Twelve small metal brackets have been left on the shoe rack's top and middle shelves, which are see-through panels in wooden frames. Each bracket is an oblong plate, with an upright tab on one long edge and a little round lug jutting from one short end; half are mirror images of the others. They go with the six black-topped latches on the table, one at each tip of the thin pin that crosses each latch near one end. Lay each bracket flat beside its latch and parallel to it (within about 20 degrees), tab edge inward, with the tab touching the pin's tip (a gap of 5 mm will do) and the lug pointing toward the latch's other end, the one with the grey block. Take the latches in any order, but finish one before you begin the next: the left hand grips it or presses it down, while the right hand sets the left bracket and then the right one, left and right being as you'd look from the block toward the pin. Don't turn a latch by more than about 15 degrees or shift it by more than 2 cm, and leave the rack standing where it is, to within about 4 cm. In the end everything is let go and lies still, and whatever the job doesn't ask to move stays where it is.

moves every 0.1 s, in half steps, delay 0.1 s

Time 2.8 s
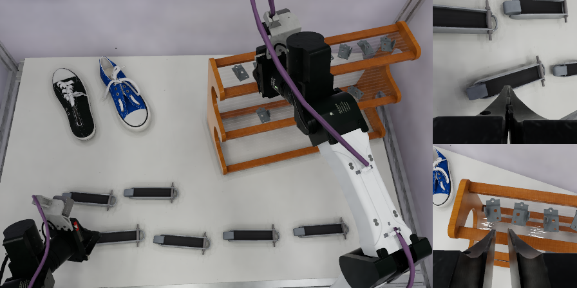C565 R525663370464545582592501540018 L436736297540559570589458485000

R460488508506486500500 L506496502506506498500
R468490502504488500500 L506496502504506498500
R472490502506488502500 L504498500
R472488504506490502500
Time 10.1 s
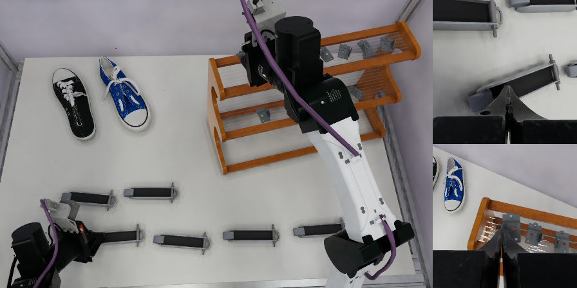C565 R517657372456542580588501548002 L437745298543557570588457481000

R495514512 L499516488492498502500
R496506508 L497516488492498502500
R498498504 L497516490492498502500
R498496504 L497516488492498502500
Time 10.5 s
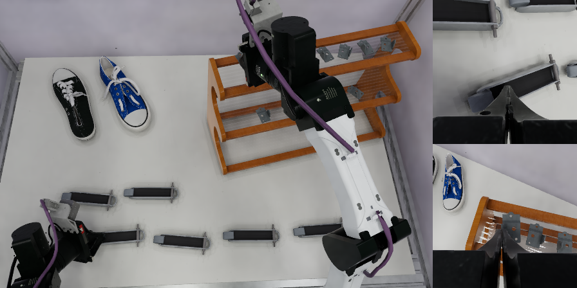C565 R517660373457543579588501548002 L437745298543557570588457481000

R500496502 L499516488492498502500
L499516488492498502500
L499516488492498502500
L497516488492498502500
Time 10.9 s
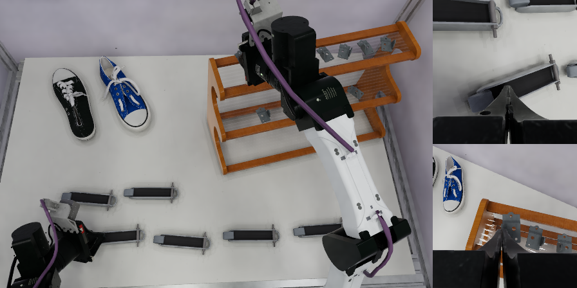C565 R517659374457542580588501548002 L437745298543557570588457481000

L497516488492498502500
L497516488492498502500
R485496487502494500499 L499516488492498502500
R469492478504488500499 L499516488492498502500
R446488459506480502499 L499516488492498502500
R425476442510472503499 L497516488492498502500
R431466440512470505499 L497516488492498502500
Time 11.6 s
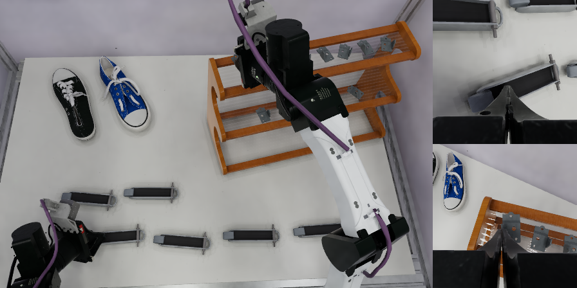C565 R513663373455544578587501550002 L437745298543557570588457481000

R429460434516468507499 L497516488492498502500
R434462432516466507499 L499516488492498502500
R426468426516464507499 L499516488492498502500
R437466440514470507499 L499516488492498502500
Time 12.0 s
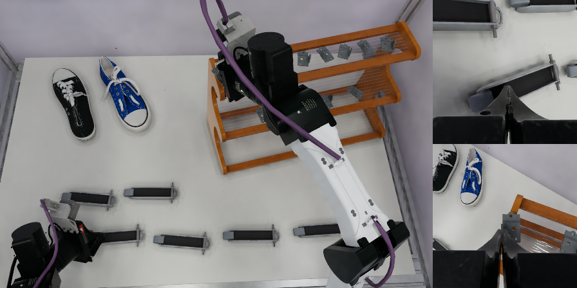C565 R504664365445543572580501560002 L437745298543557570588457481000

R437478440514468507499 L497516488492498502500
R441490441512468505499 L497516488492498502500
R434504430510464505499 L497516488492498502500
R443490441512468505499 L499516488492498502500
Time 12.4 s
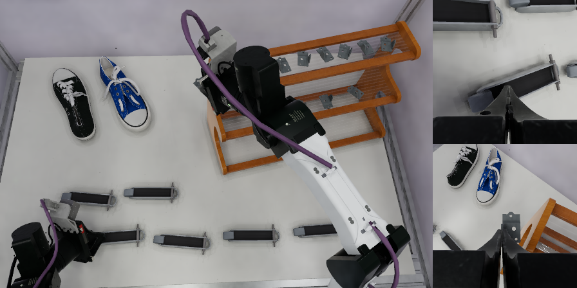C565 R495667359436541565572500570002 L437745298543557570588457481000

R445494441512468505499 L499516488492498502500
R449500443512468505499 L499516488492498502500
R445514437510464505499 L497516488492498502500
R453504445510470505499 L497516488492498502500
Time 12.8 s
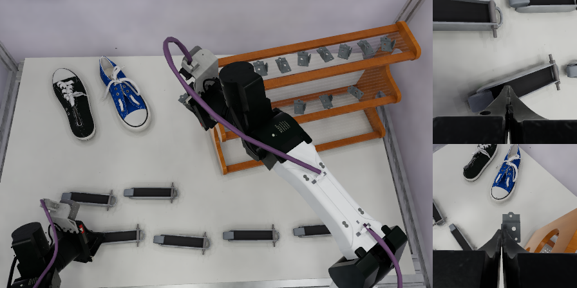C565 R487673352429542557562500578002 L437745298543557570588457481000

R453508445510468507499 L497516488492498502500
R457512446510468507499 L499516488492498502500
R451524437510466507499 L499516488492498502500
R459508446510470507499 L499516488492498502500
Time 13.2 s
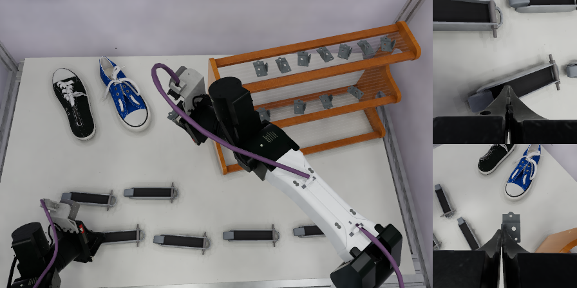C565 R482682346423543548553500585002 L437745298543557570588457481000

R459508446510470507499 L497516488492498502500
R459508446510470509499 L497516488492498502500
R455526439510466507499 L497516488492498502500
R463516446508472506499 L499516488492498502500
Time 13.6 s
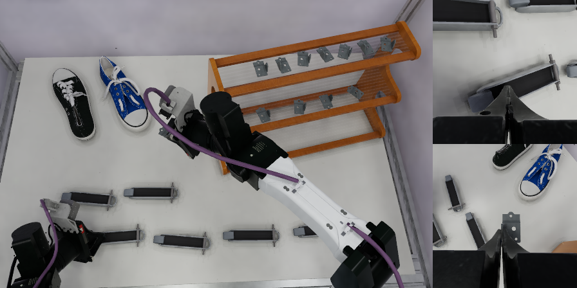C565 R477690341419543539544500590002 L437745298543557570588457481000

R461516444510470507499 L499516488492498502500
R459518446510470509499 L499516488492498502500
R455536439508466506499 L497516488492498502500
R463524446506472506499 L497516488492498502500
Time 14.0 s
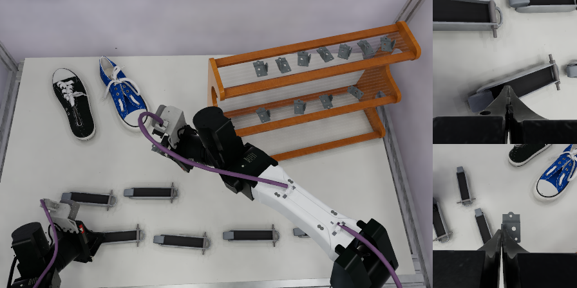C565 R473698334415543531534499594002 L437745298543557570588457481000

R461526448506470506499 L497516488492498502500
R459538448506470506499 L499516488492498502500
R455558439504466502499 L499516488492498502500
R461554446502472500499 L499516488492498502500
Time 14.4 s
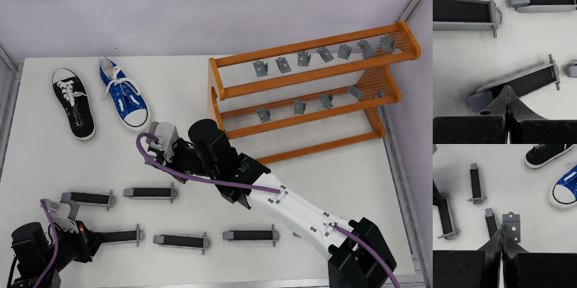C565 R469703328412541523524498597002 L437745298543557570588457481000

R461556446500472500499 L497516488492498502500
R463556446502472502499 L497516488492498502500
R461564440502468502499 L497516488492498502500
R467554446500472500499 L499516488492498502500
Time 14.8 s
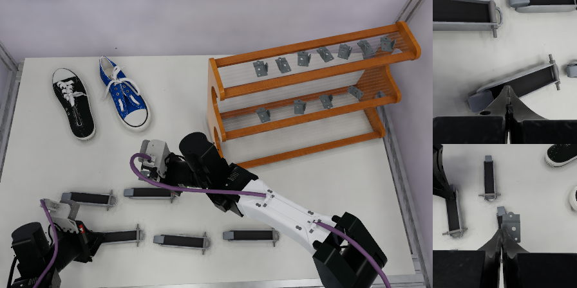C565 R465712322410542514515498599002 L437745298543557570588457481000

R469556444500472500499 L499516488492498502500
R471554446500474502499 L499516488492498502500
R473556444500474502499 L497516488492498502500
R477552449498476500499 L497516488492498502500
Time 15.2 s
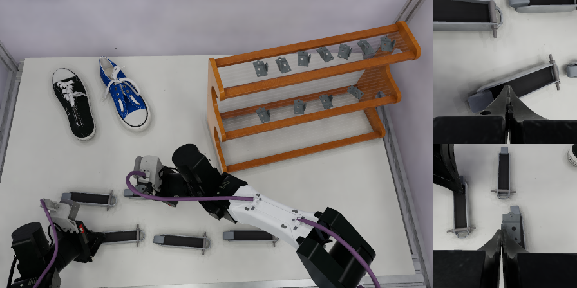C565 R461722317410543506506499600002 L437745298543557570588457481000

R481546453498478500499 L497516488492498502500
R484534461500482502499 L499516488492498502500
R484532463500482502499 L499516488492498502500
R486532463498484500499 L499516488492498502500
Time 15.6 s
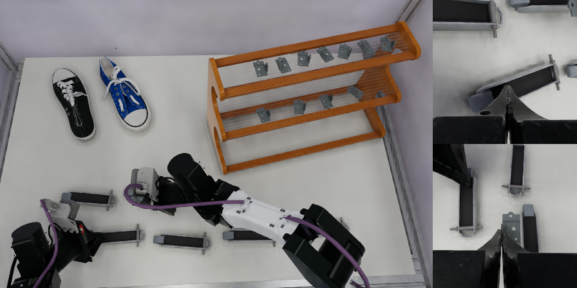C565 R460729313410543501500500600002 L437745298543557570588457481000

R488530465498484500499 L497516488492498502500
R490522467498486500499 L497516488492498502500
R492520471498486500499 L497516488492498502500
R492520471498488500499 L499516488492498502500
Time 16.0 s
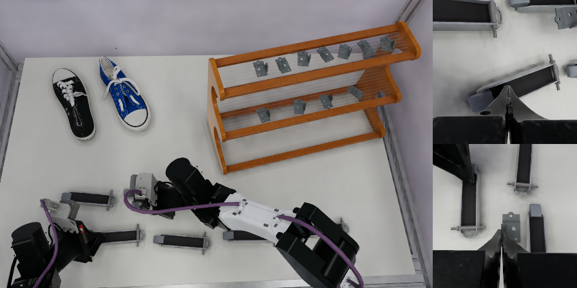C565 R459732311410544498498500600002 L437745298543557570588457481000

R494524472498488500499 L499516488492498502500
R494528470498488500499 L499516488492498502500
R494524472498488500499 L497516488492498502500
R493518474498488500499 L497516488492498502500
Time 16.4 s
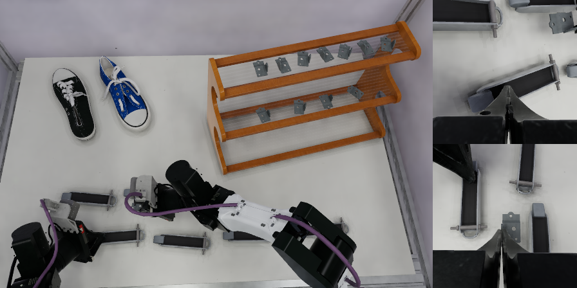C565 R459735310410544498497500600002 L437745298543557570588457481000

R493510476498488500499 L497516488492498502500
R493506476498488500499 L499516488492498502500
R493506476498488500499 L499516488492498502500
R493506476498488500499 L499516488492498502500
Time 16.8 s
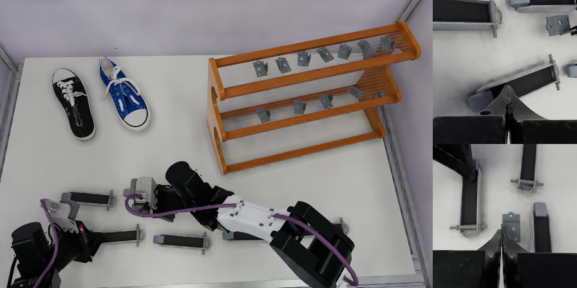C565 R458735310410544497497500600002 L437745298543557570588457481000

R495506480498490500499 L497516488492498502500
R497504486498494500499 L497516488492498502500
R500502494 L497516488492498502500
L499516488492498502500
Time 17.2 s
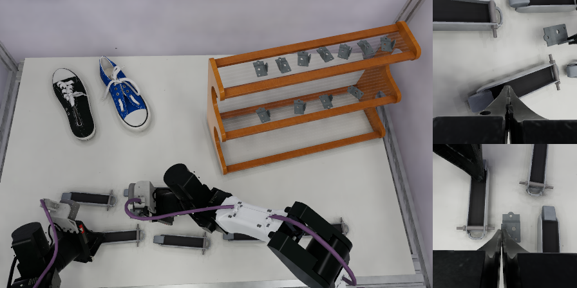C565 R458736307410543493492500600002 L437745298543557570588457481000

L499516488492498502500
L499516488492498502500
L497516488492498502500
L497516488492498502500
R501520510 L497516488492498502500
R501534516502502502499 L499516488492498502500
R501542520 L499516488492498502500
R501540514 L499516488492498502500
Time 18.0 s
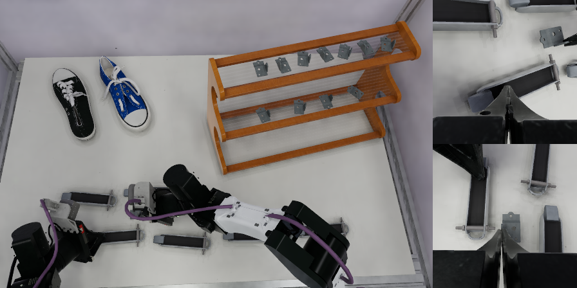C565 R457739307410544492492501600002 L437745298543557570588457481000

R499526510502500502499 L497516488492498502500
R496512506 L497516488492498502500
R495504510 L497516488492498502500
R497502510 L499516488492498502500
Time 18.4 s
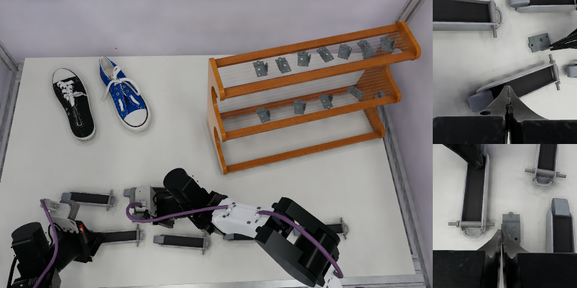C565 R458745307411545491491502600002 L437745298543557570588457481000

R498502506 L499516488492498502500
R498500504 L499516488492498502500
R500502498 L497516488492498502500
R500504494 L497516488492498502500
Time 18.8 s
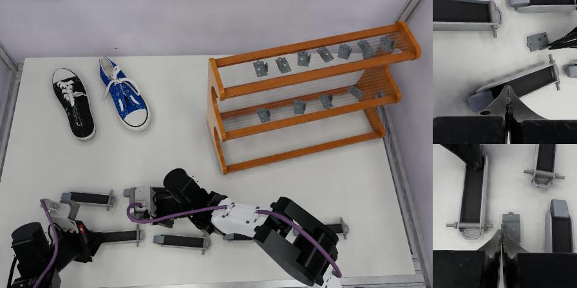C565 R457745307410544492491501600002 L437745298543557570588457481000

R501504488 L497516488492498502500
R501502484 L499516488492498502500
R503502488 L499516488492498502500
R504502494 L499516488492498502500
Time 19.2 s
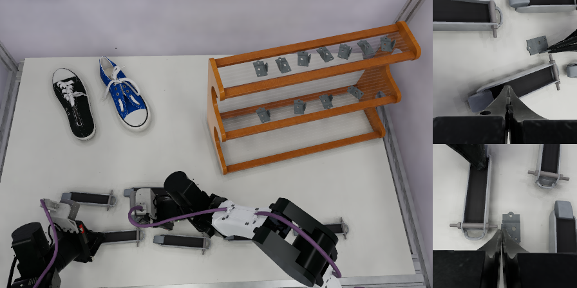C565 R457745305410543491490499600002 L437745298543557570588457481000

R504502496 L497516488492498502500
R504502496 L497516488492498502500
R504502496 L497516488492498502500
R504502498 L499516488492498502500
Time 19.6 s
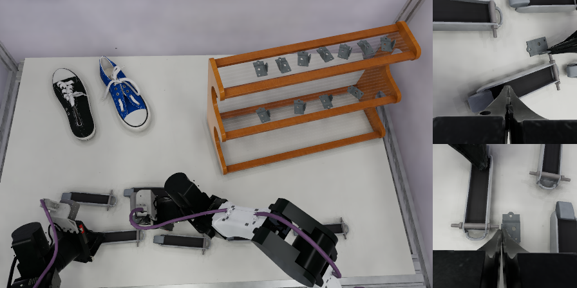C565 R457745305410542491490499599002 L437745298543557570588457481000

R504502498496504496499 L499516488492498502500
R504502498496504496499 L499516488492498502500
R504502498 L497516488492498502500
R504502498 L497516488492498502500
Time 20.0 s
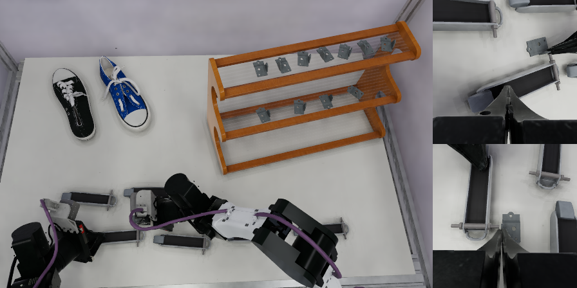C565 R457745305410542492491499600002 L437745298543557570588457481000

R504502498 L497516488492498502500
R504502498 L499516488492498502500
R504502498 L499516488492498502500
L499516488492498502500
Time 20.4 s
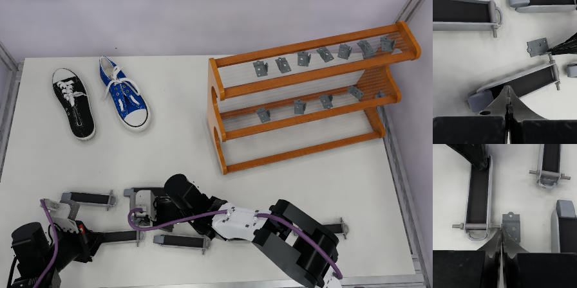C565 R457745305410543493492500600002 L437745298543557570588457481000

L497516488492498502500
R502502500500498500514 L497516488492498502500
R502502500500498500511 L497516488492498502500
R502502500500498500509 L499516488492498502500
